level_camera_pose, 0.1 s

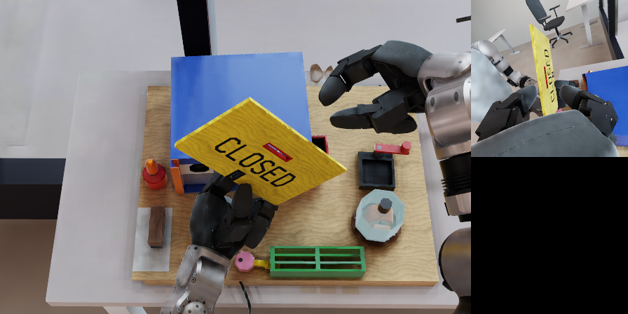R 102 602 359, -88 32 -34, -20 41 89, 31, tips -12 57 127, -13 96 125, -47 34 57. L 7 691 310, 33 -93 16, -3 15 99, 4, tips 21 71 117, 25 81 121, 51 33 44. Camera 892, -1 89 45, 100 1 0
R525650340412532466480541589031t500500500i500500500m500500500 L502673327533407516497515599004t500500500i500500500m500500500

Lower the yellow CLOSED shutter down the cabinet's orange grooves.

R524650338411534468481536591036t500501500 L502673327533407515497515599000
